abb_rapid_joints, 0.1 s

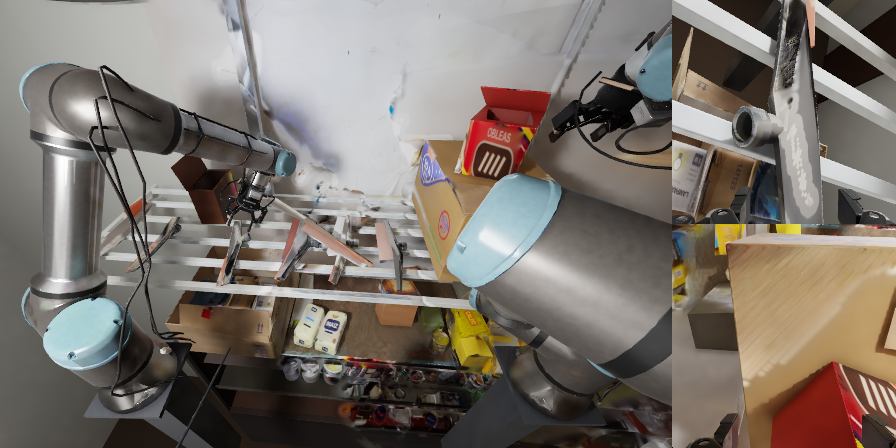R joints 44 -128 111 -95 -71 -42, 366 -527 414, 48 -2 -88, 1 100 -2, 88. L joints 59 -60 94 -90 -81 -48, 492 366 35, -40 42 -82, -13 85 50, 66. Camera -253 2 679, 76 2 -65, 2 -100 -1
T_ROB_R: MoveAbsJ [43.8,-127.8,111.2,-94.9,-71.1,-42.2], vmax, fine, tool0;
T_ROB_R: g_MoveTo 87.6;
T_ROB_L: MoveAbsJ [58.8,-59.7,94.5,-90.3,-81.1,-47.8], vmax, fine, tool0;
T_ROB_L: g_MoveTo 65.6;

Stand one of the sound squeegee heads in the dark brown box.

T_ROB_L: MoveAbsJ [58.8,-59.7,95.0,-90.9,-81.0,-47.8], vmax, fine, tool0;
T_ROB_L: g_MoveTo 66.3;
